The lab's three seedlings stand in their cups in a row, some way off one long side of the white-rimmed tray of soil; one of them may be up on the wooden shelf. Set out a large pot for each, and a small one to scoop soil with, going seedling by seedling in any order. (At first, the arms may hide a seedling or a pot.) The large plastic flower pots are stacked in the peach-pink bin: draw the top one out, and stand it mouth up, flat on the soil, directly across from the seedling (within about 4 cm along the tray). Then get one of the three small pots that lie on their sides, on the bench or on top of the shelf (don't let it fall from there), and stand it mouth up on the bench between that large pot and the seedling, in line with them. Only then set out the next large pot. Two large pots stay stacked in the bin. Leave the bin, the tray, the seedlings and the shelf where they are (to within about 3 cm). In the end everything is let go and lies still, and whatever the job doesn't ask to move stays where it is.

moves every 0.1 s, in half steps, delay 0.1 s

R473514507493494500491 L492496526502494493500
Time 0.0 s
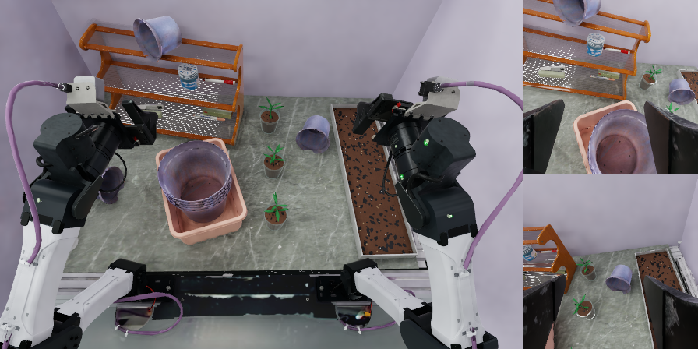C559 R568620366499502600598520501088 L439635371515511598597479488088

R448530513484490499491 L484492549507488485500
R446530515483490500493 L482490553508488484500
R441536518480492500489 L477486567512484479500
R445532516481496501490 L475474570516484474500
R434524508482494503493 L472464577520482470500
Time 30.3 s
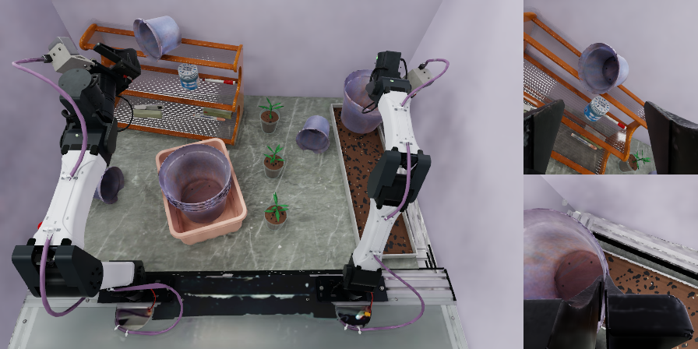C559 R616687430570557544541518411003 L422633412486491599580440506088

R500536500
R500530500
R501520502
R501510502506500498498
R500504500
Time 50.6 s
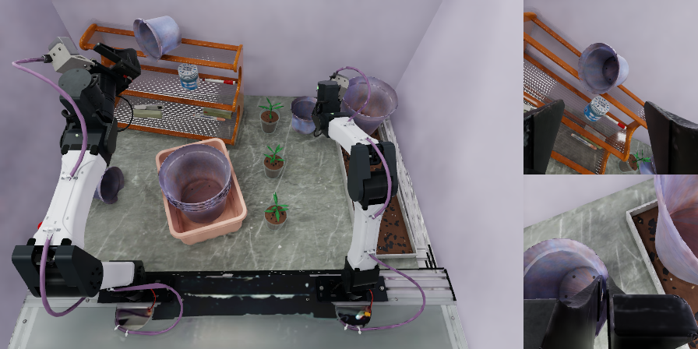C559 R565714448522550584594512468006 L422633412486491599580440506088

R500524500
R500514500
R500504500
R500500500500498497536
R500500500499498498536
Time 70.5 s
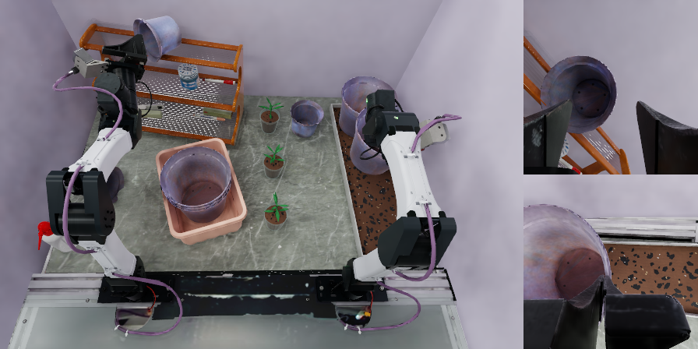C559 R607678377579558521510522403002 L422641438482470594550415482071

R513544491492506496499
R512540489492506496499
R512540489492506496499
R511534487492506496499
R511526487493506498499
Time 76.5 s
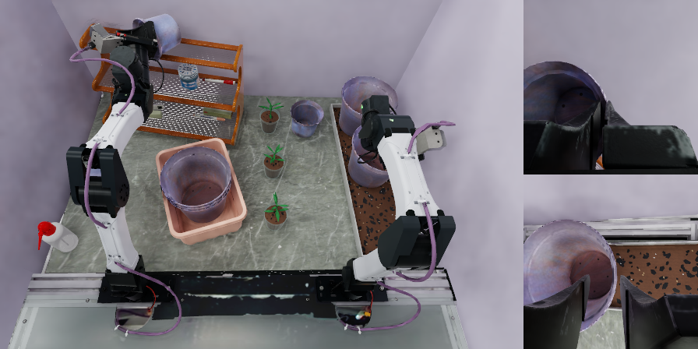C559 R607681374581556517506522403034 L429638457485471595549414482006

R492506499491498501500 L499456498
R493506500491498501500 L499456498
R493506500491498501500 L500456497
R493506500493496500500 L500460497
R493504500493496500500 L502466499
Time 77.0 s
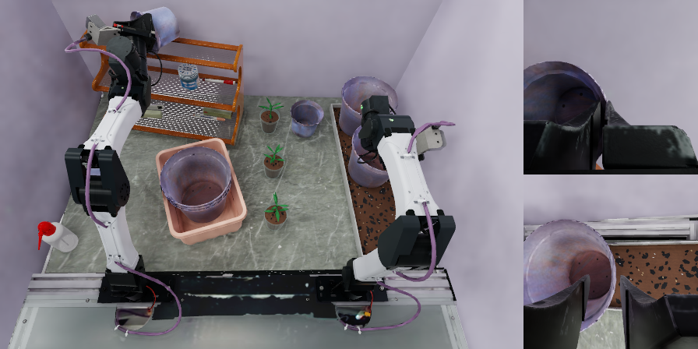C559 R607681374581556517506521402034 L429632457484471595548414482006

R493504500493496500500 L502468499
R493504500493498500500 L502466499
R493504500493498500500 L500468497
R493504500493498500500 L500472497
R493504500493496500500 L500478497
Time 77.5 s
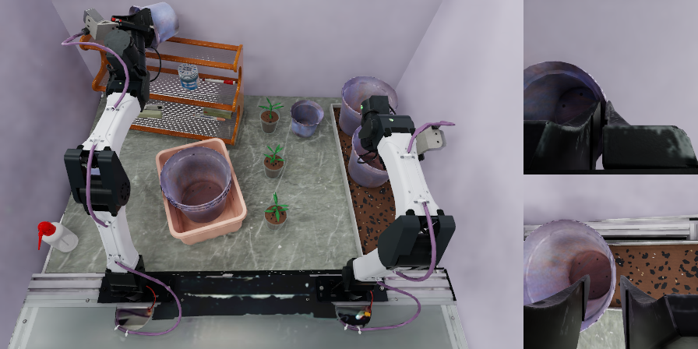C559 R607681374581556517506521402034 L429629457484472595549414483006

R493504500493496500500 L500482497
R493504500493498500500 L500480497
R494504499494498502500 L499480496506500501495
R494504499494498502500 L499478496507500502495
R496502501 L499478496507500502495
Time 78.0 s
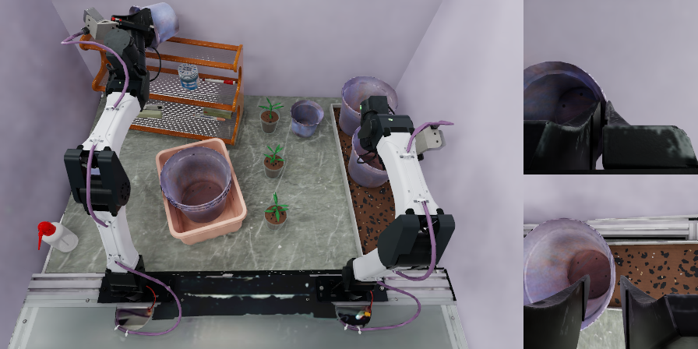C559 R606681374581556517506520402034 L429630458484473595549414483006

R496502501 L501478494507500502495
R496502501 L499478496507500502495
R496502501 L499478496507500502495
R496502501 L499476496507500502495
R496502501 L499478496507500502495
R494502499 L499478496507500502495
R494502499 L499478496507500502495
R494502499 L499478496507500502495
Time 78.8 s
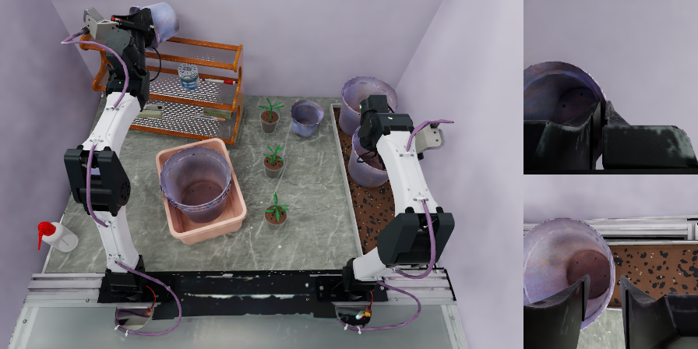C559 R606681374581556516506519402034 L429630458484473595549414483006

R496502501 L499478496507500502495
R497502502 L499478496507500502495
R497502502 L499478496506500501495
L500484497
L500488497
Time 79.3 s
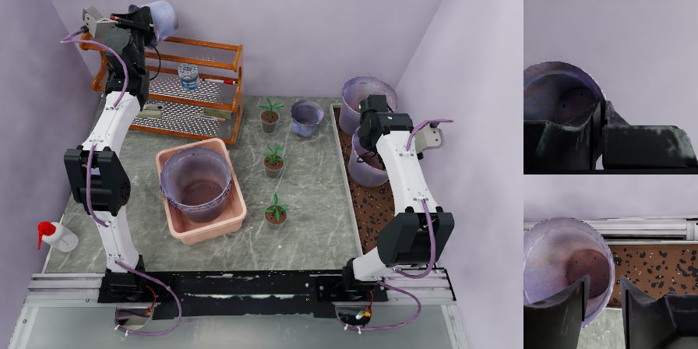C559 R606681374581556516506518402034 L429628457484471594549415482006

L502494499
hold
L502496499
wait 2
R512490479507502502500 L528494484498504507495
R529478459512504503500 L556492471495508514495
R531476455514504502500 L558492468493510515495
R534474448514504502500 L570490454490512517495
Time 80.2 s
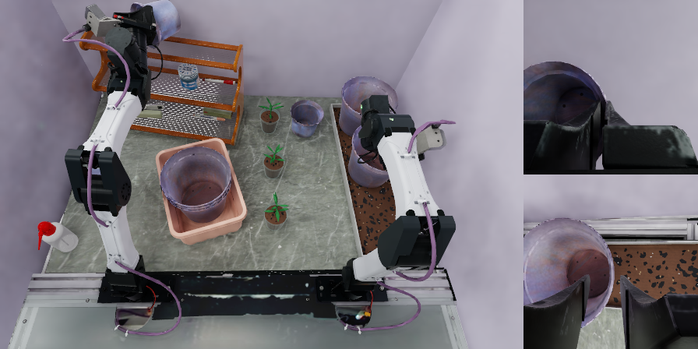C559 R608678371581556517505522403034 L434628457488471595552416481006

R527482456511502502500 L569486442489512518495
R526492461510502503500 L574482431488512521495
R520500470 L557480439490510517495
R513504483 L560490439490512520495
R504508495 L559502442485512521495
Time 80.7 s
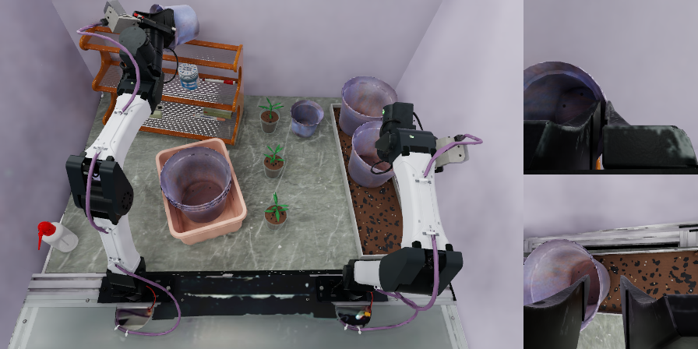C559 R612673364581555519502530405034 L448624449498473596558421479006

R502514499 L570514439483512525495
R503514498 L555514450484510519495
R503514498 L560512444487512519495
R503514498 L556512441488512521495
R503514498 L566512434486514525495
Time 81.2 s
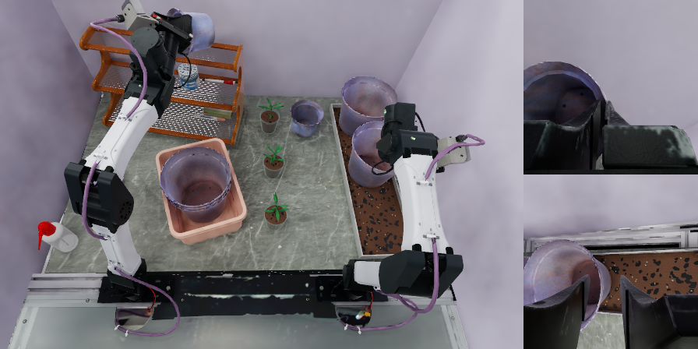C559 R612673364581555520503530405034 L461625442508479598565427480006

R503514498 L550510443487510519495
R502512496 L555508440488512521495
R500504497 L554510438488512521495
L560512434489514525495
R502496499 L546506441491512519495
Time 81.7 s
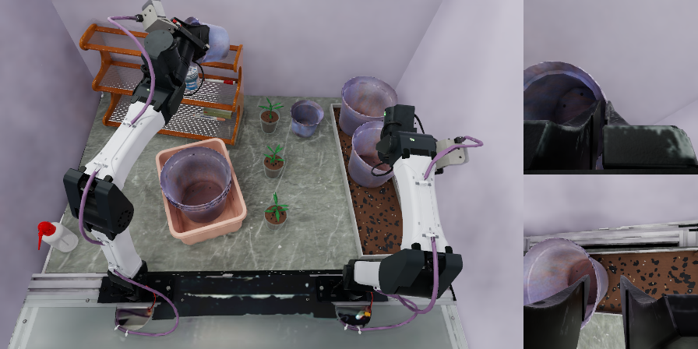C559 R613676364580556519503529404034 L474627434519487597572434477006

R502496499 L548506443493512520495
R500496497 L549508445494512522495
R500498497 L560512439493516525495
R500498497 L545504447494512519495
R500498497 L548502447497514520495
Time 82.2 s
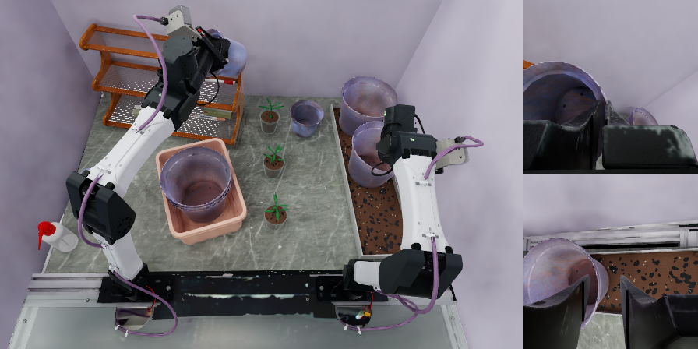C559 R613676364580556520503529404034 L489632427530495595577443473006

R500498497 L546500451499514518495
R500498497 L559500449501518522495
R500498497 L545496457500514517495
L553506461499516518495
L556524469498516521495
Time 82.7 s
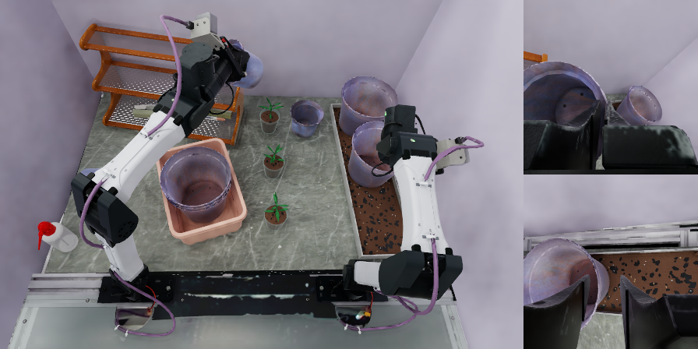C559 R613675364581556520503530405034 L500633419540499592580451465006

L569540472496520525495
L557544480494516522495
L562554480493518525495
L561554478495518524495
L570552474496522525495
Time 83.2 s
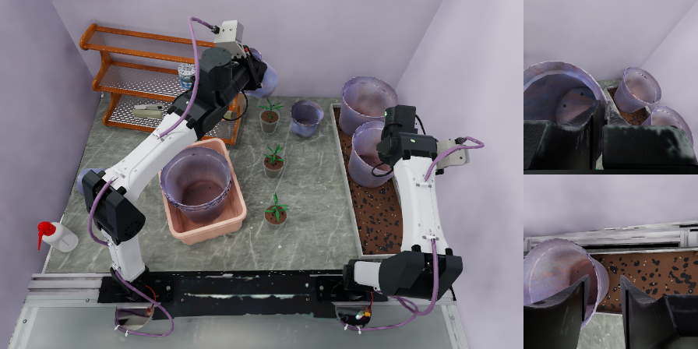C559 R613675363581556520503530405034 L511639416548506587582461457006

L557538476497518520495
L558542478498520521495
L555548477499520523495
L566552474499524526495
L554544475498520521495
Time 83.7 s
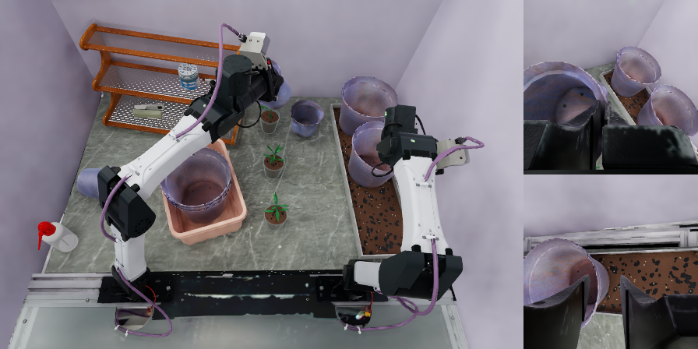C559 R613675363581556520503530405034 L524646412558512581580471447006

L557550473498522521495
L556552471498522521495
L563554471499524523495
L550544473499518518495
L550550471498520521495
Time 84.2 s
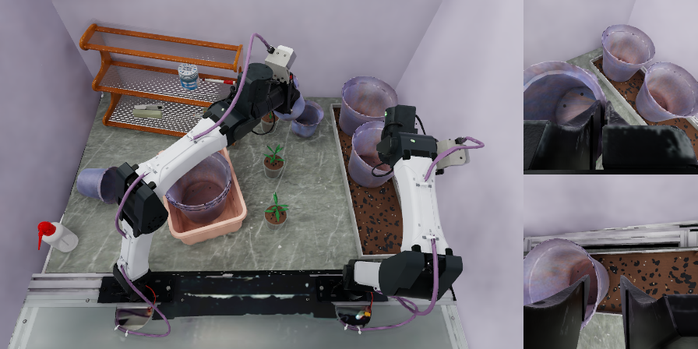C559 R613675363581556520503530405034 L536655407567519572574480436006

L549556469499522523495
L556556469502526523495
L544548473501520519495
L544556468500522520495
L545558467501522522495
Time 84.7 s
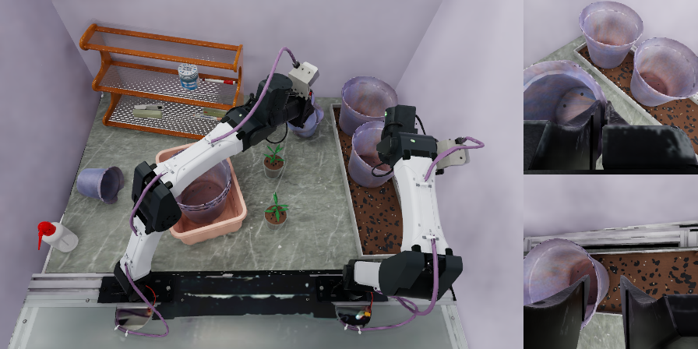C559 R613675363581556520503530405034 L546665403573527563568489427006

L551560465502526523495
L540546471501520519495
L538558464500522520495
L534564462499522523495
L538568460502526523495
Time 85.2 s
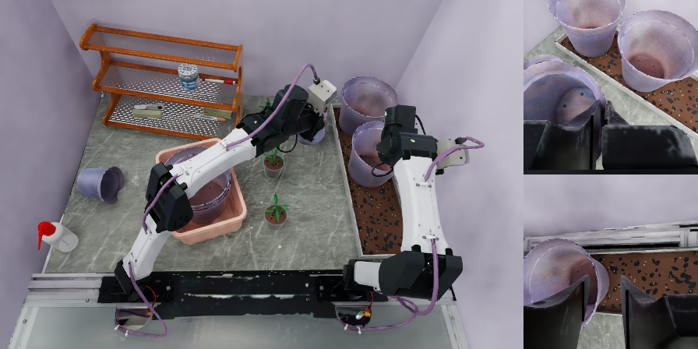C559 R613675363581556520503530405034 L554675397577535554558497419006

L540578456502528526495
L536590451500530527495
L532592452500530527495
L523592456500528527495
L516594464500528527495
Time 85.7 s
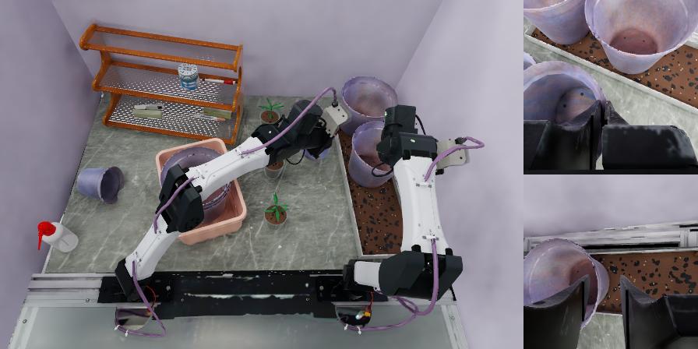C559 R613675363581556520503530405034 L562690390579545541543506410006

L509590469499526526495
L504570475498520521495
L495562484496514518495
L490548493497510512495
L488542497495510511495
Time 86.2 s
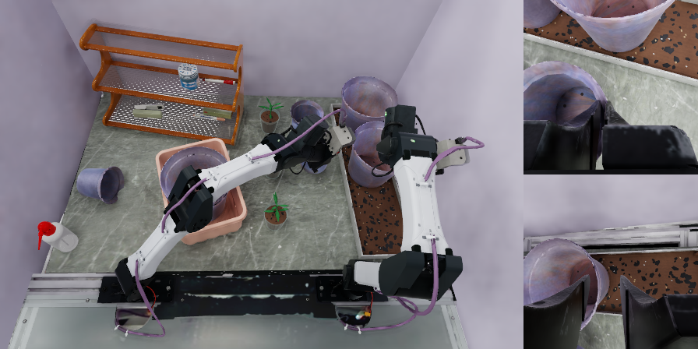C559 R613675363581556520503530405034 L563704387577555532532510406006

L486542498495508511495
L488546497494506512495
L488548497494504509495
L486546498493502508495
L486540498495502506495
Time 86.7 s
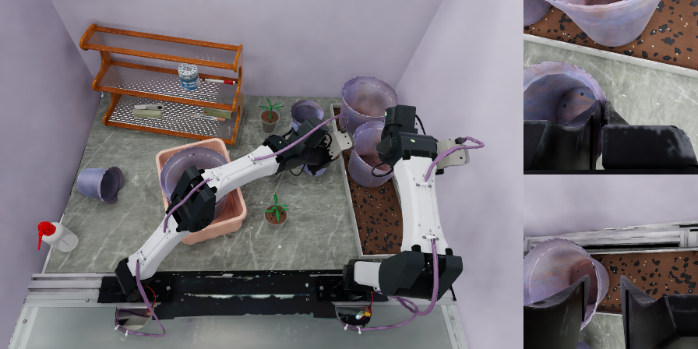C559 R613675363581556520503530405034 L564707386577557530528511405006

L486542498494500505495
L487544499494500505495
L489542498495500504495
L490532500
L488528501
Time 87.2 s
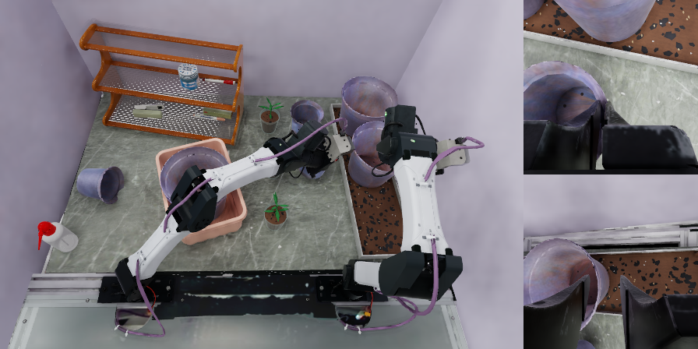C559 R613675363581556520503530405034 L563711386576558529528511405006

L488522501
L487522499
L487522499495500504495
L487524499495500504495
L487522499495500504495
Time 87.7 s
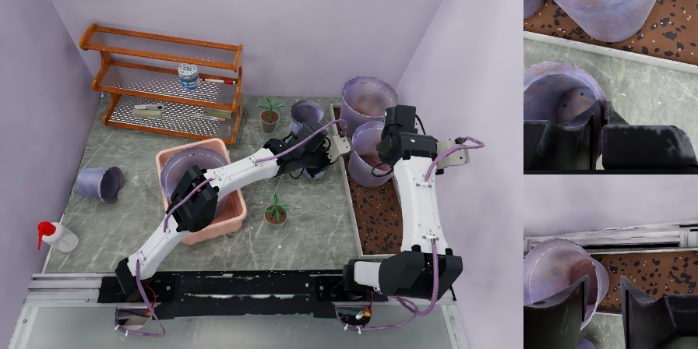C559 R613675363581556520503530405034 L564711386577557529528511405006

L487522499495500504495
L486522498495500504495
L487522499495500504495
L486522498495500504495
L486522498495500504495
L486522498495498504495
L486520498495498504495
L487518499495500504495
L487516499495500504495
L487516499495500504495
L487516499495498504495
L487516499495498504495
L487516499495498504495
L487516499495498504495
L487516499495498504495
L487516499495500504495
